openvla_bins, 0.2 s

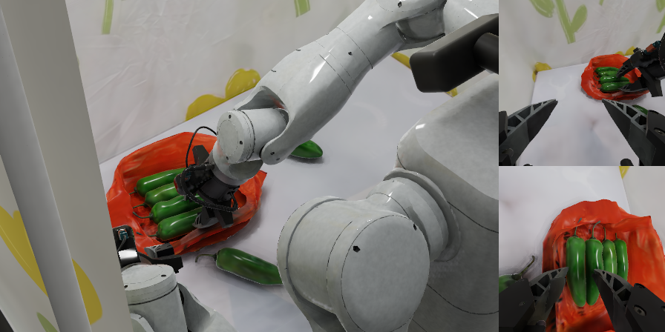R -95 75 1304, -44 49 75, -35 -87 36, 44. L -193 141 1113, -30 -14 94, 93 -24 26, 79. Camera 1035, 0 -70 -71

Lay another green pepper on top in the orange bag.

134 119 113 122 132 132 145 128 128 128 128 128 128 255
